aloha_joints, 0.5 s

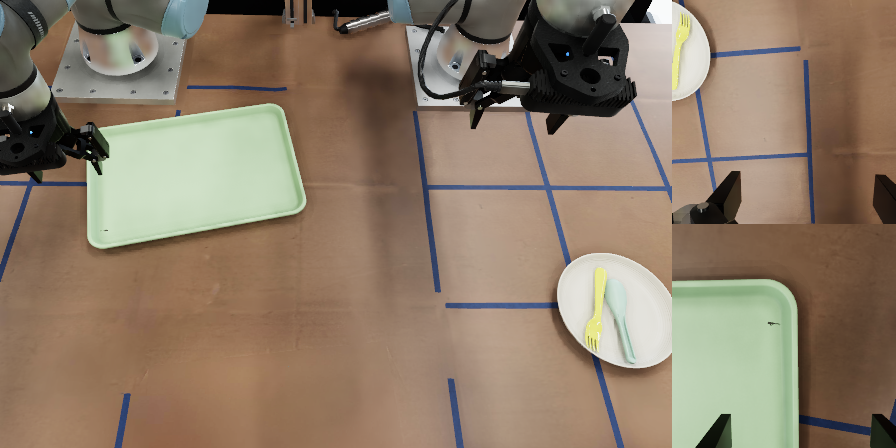R joints 70 -99 138 -130 -89 -31, 362 -366 97, -1 -1 -100, 19 -98 1, 87. L joints -88 -87 -95 -92 91 6, 455 259 339, -6 1 -100, -8 -100 0, 88. Camera 857 17 801, -50 6 -87, 2 100 5
[-1.544, -1.513, -1.651, -1.609, 1.584, 0.103, 1.00, 1.218, -1.726, 2.412, -2.272, -1.558, -0.547, 1.00]

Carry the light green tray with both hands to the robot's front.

[-1.544, -1.513, -1.651, -1.609, 1.584, 0.103, 1.00, 1.156, -1.759, 2.536, -2.366, -1.547, -0.632, 1.00]
